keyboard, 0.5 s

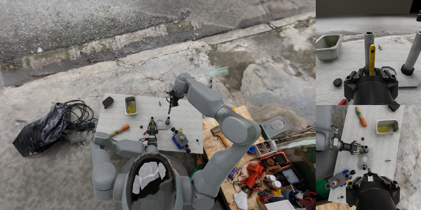R 100 1005 422, -15 99 -1, -11 0 99, 14. L -27 1299 396, -1 48 88, 100 0 1, 34. Camera 1553, 1 92 39, 100 -1 0

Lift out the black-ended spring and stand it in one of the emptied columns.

R> d53 r4 w11 x14 L> x34
